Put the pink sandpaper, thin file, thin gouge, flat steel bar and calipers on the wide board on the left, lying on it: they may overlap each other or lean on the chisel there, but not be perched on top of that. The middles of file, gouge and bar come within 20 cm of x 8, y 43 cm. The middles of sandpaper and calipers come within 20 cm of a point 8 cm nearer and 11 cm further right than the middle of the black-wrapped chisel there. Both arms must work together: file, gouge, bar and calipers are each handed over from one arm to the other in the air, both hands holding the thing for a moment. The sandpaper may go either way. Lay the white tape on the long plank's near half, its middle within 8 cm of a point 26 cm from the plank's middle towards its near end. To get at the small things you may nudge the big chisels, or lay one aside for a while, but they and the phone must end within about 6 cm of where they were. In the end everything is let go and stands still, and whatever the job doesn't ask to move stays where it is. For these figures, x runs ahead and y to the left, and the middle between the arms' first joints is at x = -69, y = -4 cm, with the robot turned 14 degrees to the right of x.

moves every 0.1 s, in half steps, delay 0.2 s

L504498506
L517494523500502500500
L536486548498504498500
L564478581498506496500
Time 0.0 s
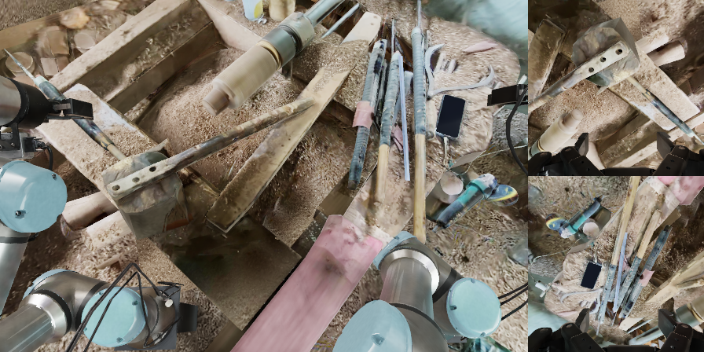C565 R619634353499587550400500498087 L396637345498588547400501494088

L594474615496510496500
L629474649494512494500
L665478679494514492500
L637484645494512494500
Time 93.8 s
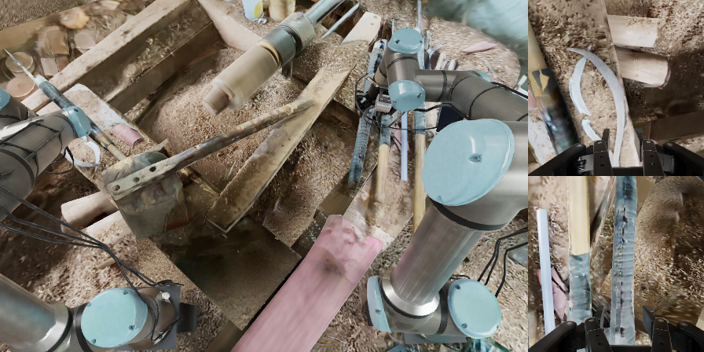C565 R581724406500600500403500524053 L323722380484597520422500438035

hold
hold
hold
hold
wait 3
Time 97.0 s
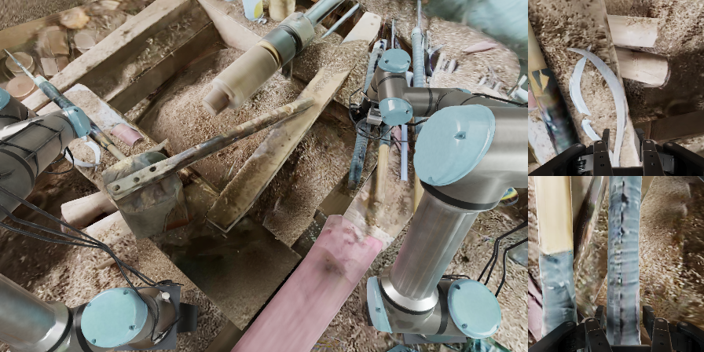C565 R580740406500600500403500525053 L323721380484597520422500438035

R500500500500500500460
R500500500500500500460
R500500500500500500460
hold
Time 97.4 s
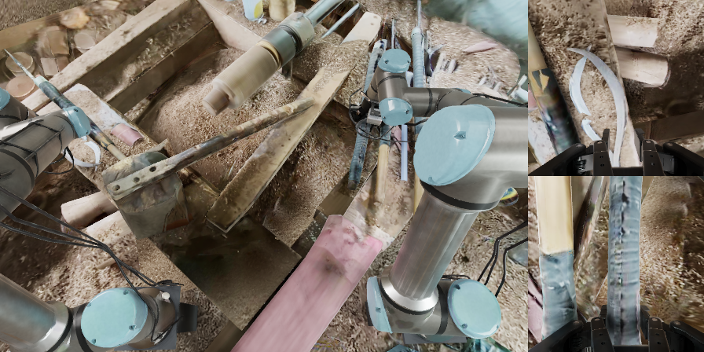C565 R580740406500600500403500525043 L323721380484597520422500438035

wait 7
R500488498
R498476498
R498470498
R498460496
R498452500
R498454500
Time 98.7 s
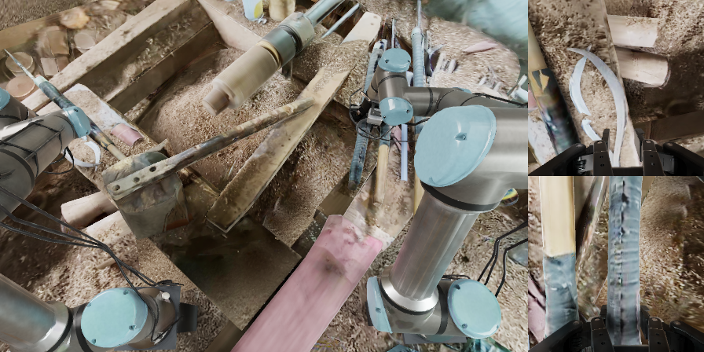C565 R580739405500600499403500525043 L323721380484597520422500438035

R492454504
R486454505502502500490
R484460505
R476468509500504500490
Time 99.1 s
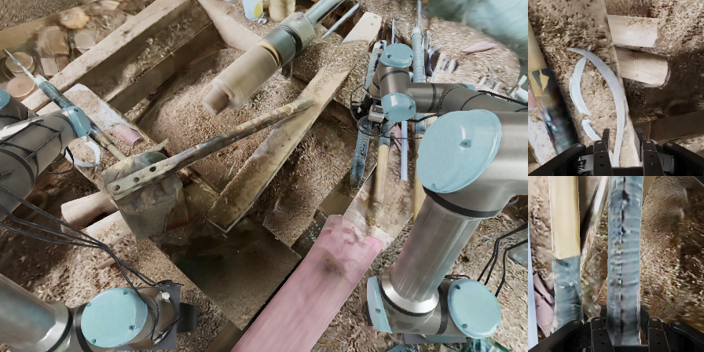C565 R580735405500600499403500526043 L323721380484597520422500438035

R467478512500506500490
R461484514500508500490
R457488518502508500490
R459494516502508500490
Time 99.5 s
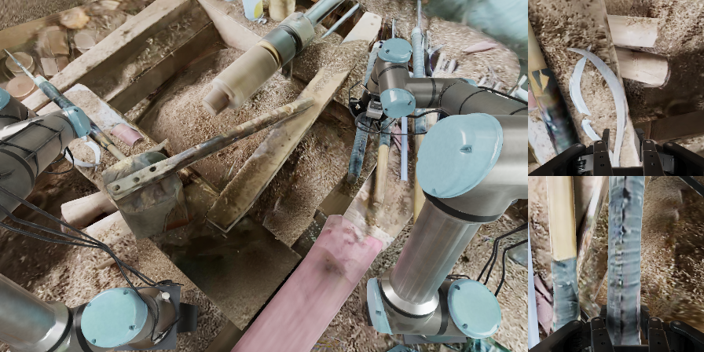C565 R577731405500600499404500527043 L323721380484597520422500438035

R459496516502508500490
R457496516500508500490
R455496516500508500490
R455496516500508500490
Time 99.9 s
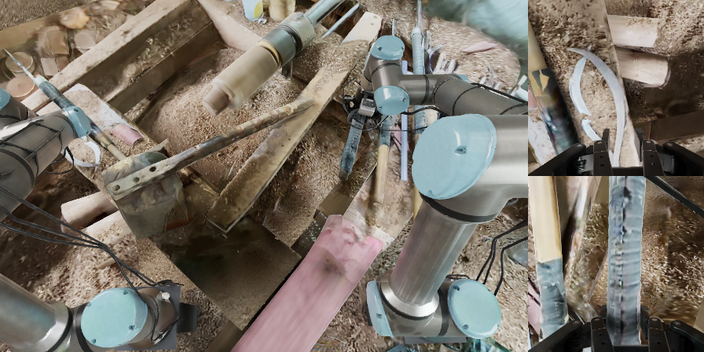C565 R573731407500600499405500530043 L323721380484597520422500438035

R457496516500506500490
R463504514
R469510512
R475514513502504500490
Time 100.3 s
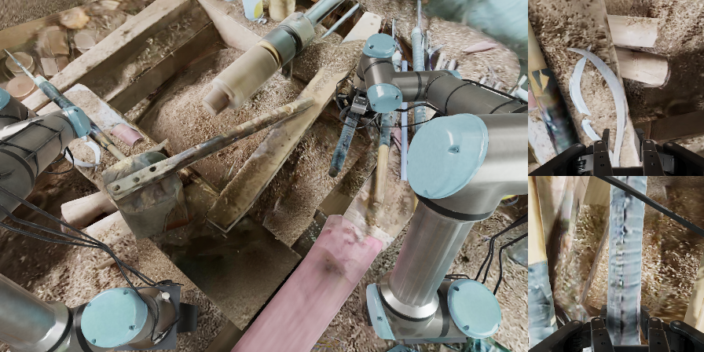C565 R568731408500600499406500534043 L323721380484597520422500438035

R479516511
R485518511
R490518509
R494516508
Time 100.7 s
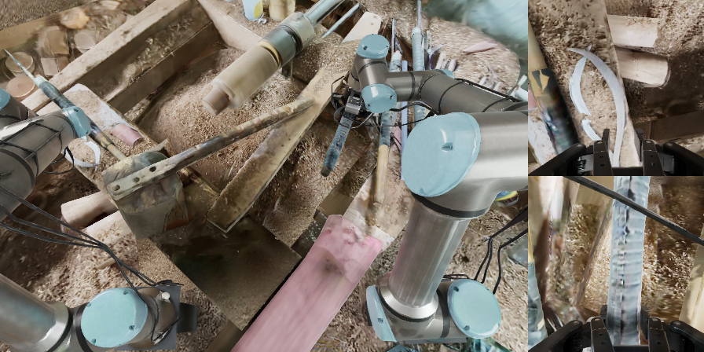C565 R565732409500600499406501535043 L323721380484597520422500438035

R496516506
R498514506
R500514504
R500512504
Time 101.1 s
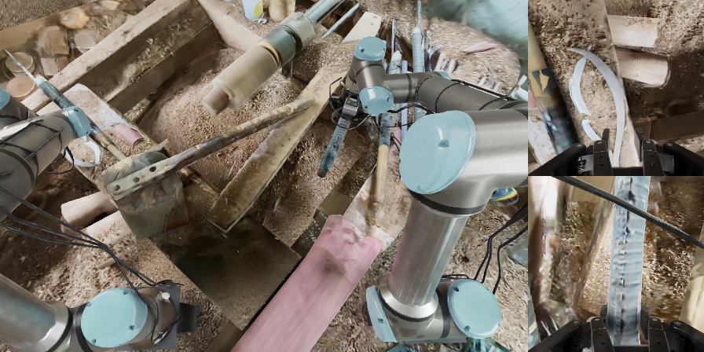C565 R564735410500600500407500536043 L323721380484597520422500438035

R500512504
R500510504
R500510502
R500508502
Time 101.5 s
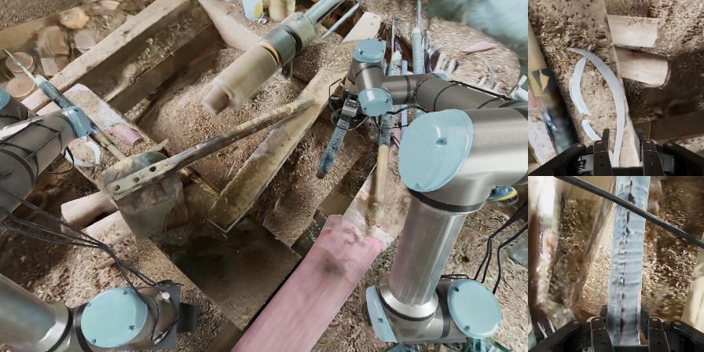C565 R564737410500600500407500536043 L323721380484597520422500438035

R500508502
R500506502
R500506502
R500506502
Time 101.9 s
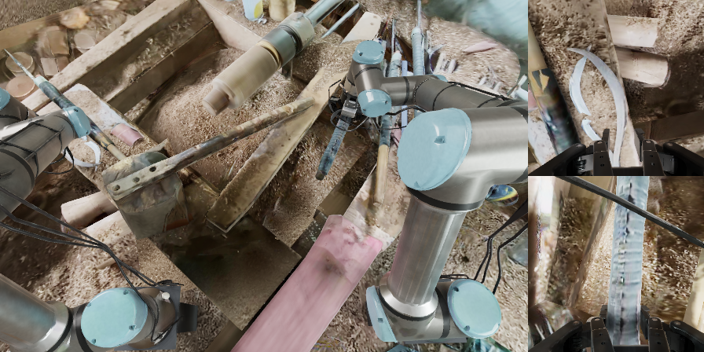C565 R563738410500600500407500536043 L323721380484597520422500438035

R500506504
R500506504
R502506504
R502506504
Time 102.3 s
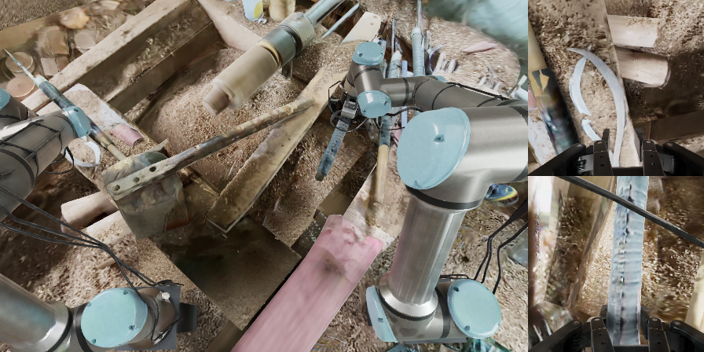C565 R563739410500600500407500536043 L323721380484597520422500438035

R502506504
R502504502
hold
hold
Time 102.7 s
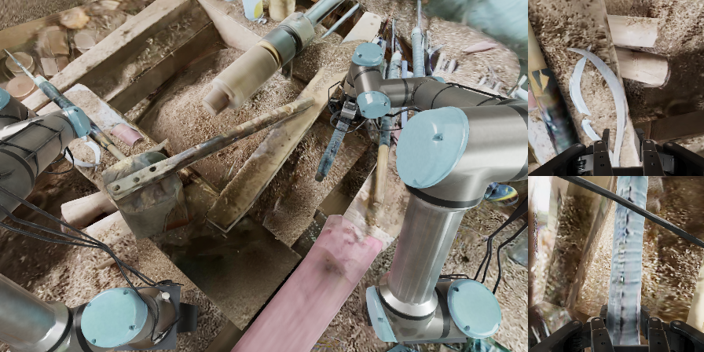C565 R563740411500600500407500536043 L323721380484597520422500438035

hold
hold
R500500502500500500514
R500498502500500500510
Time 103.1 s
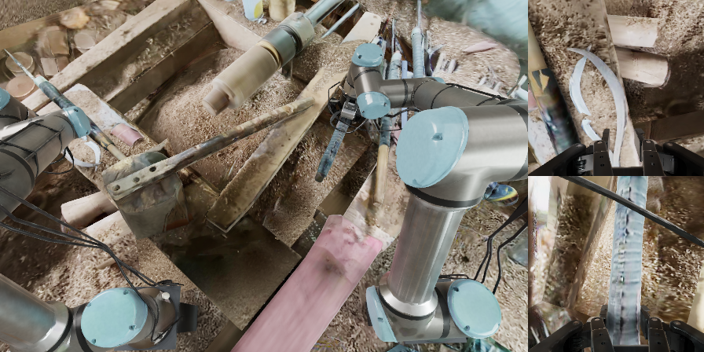C565 R564740411500600500407500536043 L323721380484597520422500438035

R500498502500500500510
R500498502500500500510
R500498502500500500507
hold
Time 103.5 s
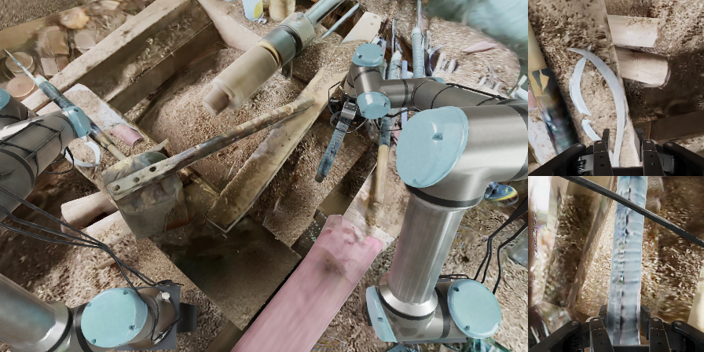C565 R564740411500600500407500536049 L323721380484597520422500438035

hold
hold
hold
hold
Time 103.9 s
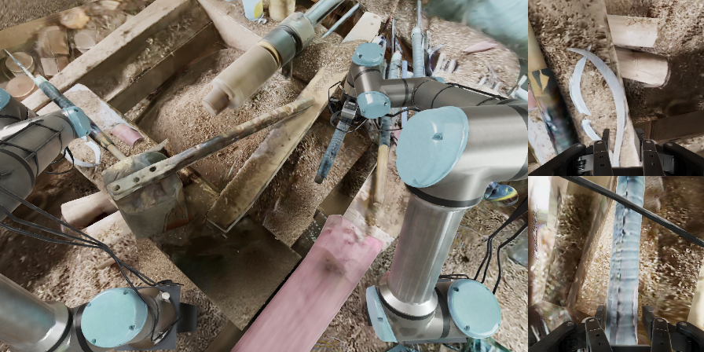C565 R564740411500600500407500536053 L323721380484597520422500438035

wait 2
R500490500
R500478500
R500466500
R500458500
R500452502
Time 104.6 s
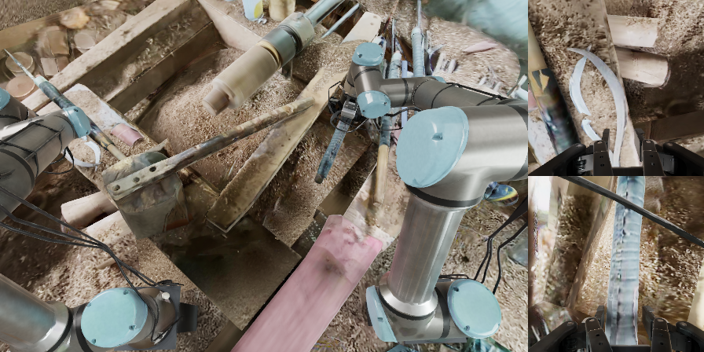C565 R564739411500600499407500536052 L323721380484597520422500438035

R500450500
R500446502
R500446502
R500444502
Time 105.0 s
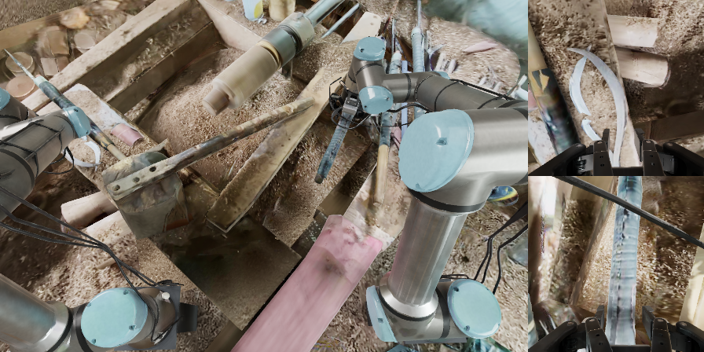C565 R564735411500600499407500536052 L323721380484597520422500438035

R500452502
R500452500
R500452500
R500454500
